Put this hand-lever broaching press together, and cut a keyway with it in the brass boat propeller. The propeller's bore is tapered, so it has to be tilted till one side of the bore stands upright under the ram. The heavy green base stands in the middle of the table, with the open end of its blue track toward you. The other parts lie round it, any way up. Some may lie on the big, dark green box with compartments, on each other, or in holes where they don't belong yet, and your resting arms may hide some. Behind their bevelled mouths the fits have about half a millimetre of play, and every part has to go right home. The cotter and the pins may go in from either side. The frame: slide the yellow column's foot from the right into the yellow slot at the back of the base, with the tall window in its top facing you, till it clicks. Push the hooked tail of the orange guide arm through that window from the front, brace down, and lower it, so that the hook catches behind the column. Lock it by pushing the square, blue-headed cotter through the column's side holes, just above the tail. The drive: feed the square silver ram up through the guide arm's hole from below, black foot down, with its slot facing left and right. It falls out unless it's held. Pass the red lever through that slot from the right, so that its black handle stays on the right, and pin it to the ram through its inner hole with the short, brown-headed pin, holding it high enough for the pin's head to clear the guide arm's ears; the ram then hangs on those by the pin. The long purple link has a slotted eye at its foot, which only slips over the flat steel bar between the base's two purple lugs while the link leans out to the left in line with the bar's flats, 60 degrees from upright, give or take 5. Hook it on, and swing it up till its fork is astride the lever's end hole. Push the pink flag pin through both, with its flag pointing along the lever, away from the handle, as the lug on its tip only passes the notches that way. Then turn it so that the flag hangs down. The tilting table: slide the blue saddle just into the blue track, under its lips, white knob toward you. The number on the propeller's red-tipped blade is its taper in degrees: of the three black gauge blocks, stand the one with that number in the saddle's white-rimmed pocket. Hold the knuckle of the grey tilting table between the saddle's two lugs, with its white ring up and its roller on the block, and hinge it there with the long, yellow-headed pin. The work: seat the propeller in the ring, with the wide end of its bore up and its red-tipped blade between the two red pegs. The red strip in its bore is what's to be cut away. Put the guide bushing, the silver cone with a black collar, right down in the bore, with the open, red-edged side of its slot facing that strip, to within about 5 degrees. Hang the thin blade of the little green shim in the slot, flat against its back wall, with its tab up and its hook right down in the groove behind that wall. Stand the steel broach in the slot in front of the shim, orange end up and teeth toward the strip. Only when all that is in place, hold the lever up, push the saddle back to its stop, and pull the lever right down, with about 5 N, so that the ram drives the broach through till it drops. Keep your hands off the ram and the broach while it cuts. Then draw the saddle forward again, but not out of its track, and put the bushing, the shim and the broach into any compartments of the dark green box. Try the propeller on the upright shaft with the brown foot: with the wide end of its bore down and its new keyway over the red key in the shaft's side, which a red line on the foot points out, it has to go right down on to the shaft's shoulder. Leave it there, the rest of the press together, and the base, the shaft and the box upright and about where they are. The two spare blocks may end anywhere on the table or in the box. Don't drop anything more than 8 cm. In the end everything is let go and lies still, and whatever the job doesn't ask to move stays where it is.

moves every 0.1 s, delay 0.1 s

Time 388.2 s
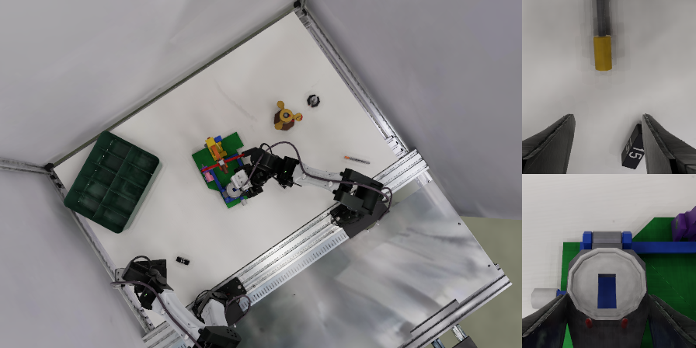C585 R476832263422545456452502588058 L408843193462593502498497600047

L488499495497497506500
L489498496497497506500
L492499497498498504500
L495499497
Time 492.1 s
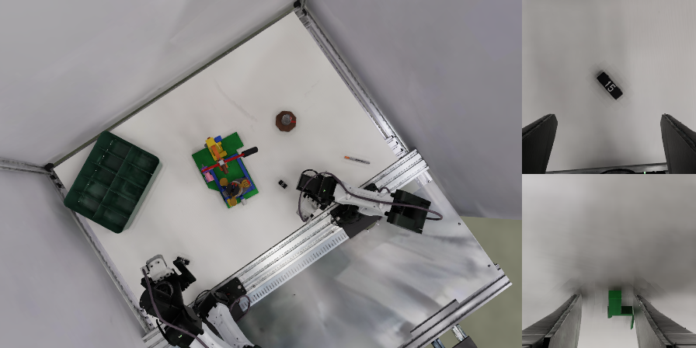C585 R554855265503600498420503560039 L430805200467574559587500549074

R497500500
R498500499
hold
hold
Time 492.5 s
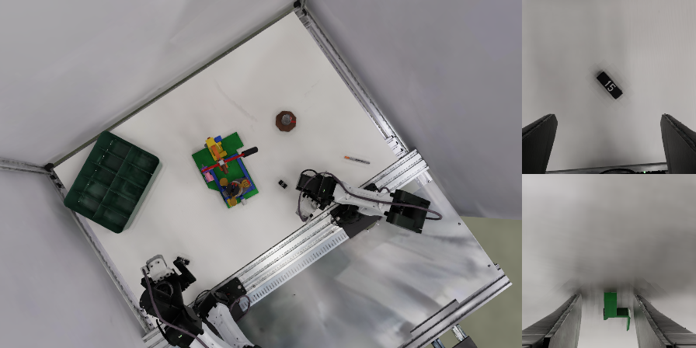C585 R553855265502600499419502559039 L430805200467574558587500549074

R500499499500500500461
R500499500500500500461
R500499500500500500474
R500499500500501500493
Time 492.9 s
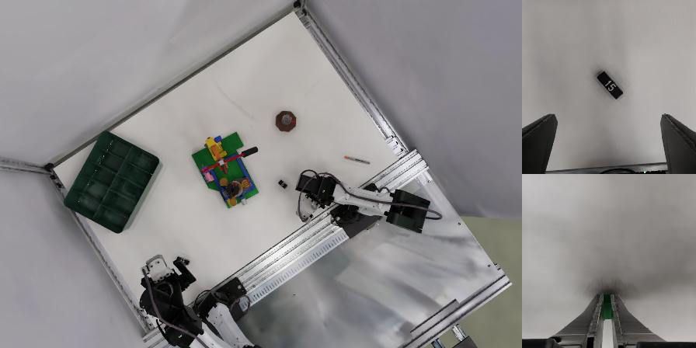C585 R553855265502600499419502559008 L430805200467574558587500549074

R500499500500501500493
R500499500500501500493
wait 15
R493496502500501502493 L503497507501505499500
R488493504501502504493 L506493515501511498500
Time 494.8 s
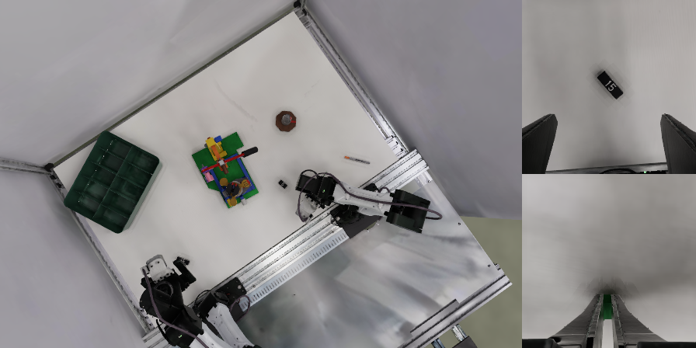C585 R553855265501600499419502559008 L430805200467574558587500549074

R490482504501502503493 L508490521502516496500
R495474502501502502493 L511490526502519494500
R491473506505504503493 L514491527503521493500
R487476510508506504493 L517491527503522493500
